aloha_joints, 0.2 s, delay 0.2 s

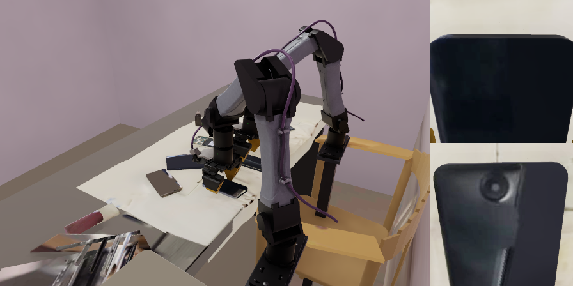R joints 46 108 72 -50 0 49, 242 -57 35, 5 5 -100, -5 -100 -6, 79. L joints -38 104 62 -47 0 -32, 248 119 15, 2 -1 -100, -10 -100 1, 74. Camera -134 864 600, 42 -77 -47, -88 -48 0
[-0.659, 1.823, 1.091, -0.815, -0.001, -0.558, 0.79, 0.805, 1.877, 1.254, -0.875, -0.004, 0.852, 0.85]

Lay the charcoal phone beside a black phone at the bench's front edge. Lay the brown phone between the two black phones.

[-0.636, 1.714, 1.085, -0.836, 0.006, -0.509, 0.79, 0.633, 1.693, 1.123, -0.901, -0.011, 0.755, 0.84]
